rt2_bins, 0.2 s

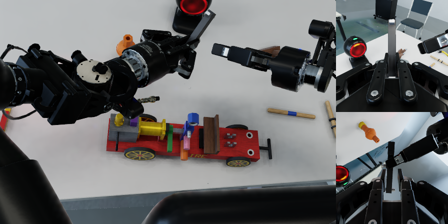R 413 -45 270, 53 76 -39, -37 62 70, 23. L 449 6 243, 57 -76 -30, -76 -63 15, 15. Camera 3 197 883, 41 -18 -89, -9 -98 16

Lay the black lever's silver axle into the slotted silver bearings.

0 103 125 131 101 132 155 182 128 128 128 128 128 128 255
